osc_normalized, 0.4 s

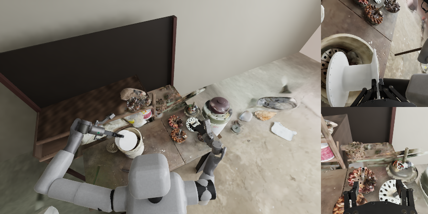R 471 -321 261, 93 28 -25, 29 -96 1, 72. L 389 217 301, 2 -75 -66, -56 -56 62, 4. Camera -96 -37 1216, 62 -3 -79, -8 -100 -3

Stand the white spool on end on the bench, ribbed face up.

[0.000, 0.000, 0.000, 0.000, 0.000, 0.000, -1.00, -0.002, -0.001, 0.359, -0.004, -0.005, -0.005, 1.00]
